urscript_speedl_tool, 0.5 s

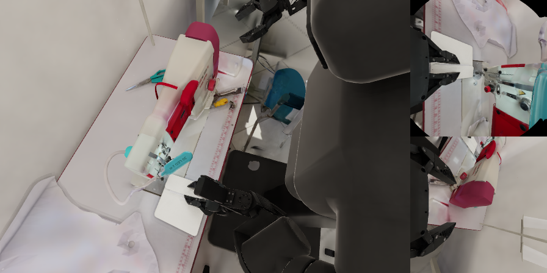R 103 500 621, -80 59 -7, -6 3 100, 108. L -47 655 82, -67 70 23, 32 0 95, 27. Camera 703, 0 92 39, 100 0 0

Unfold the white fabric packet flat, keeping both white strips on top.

speedl(in_tool([0.000, 0.000, 0.000, 0.00, 0.00, 0.00]), a=5) # right
rq_move(0) # right
speedl(in_tool([-0.014, -0.002, 0.016, 0.00, 0.00, 0.00]), a=5) # left
rq_move(189) # left
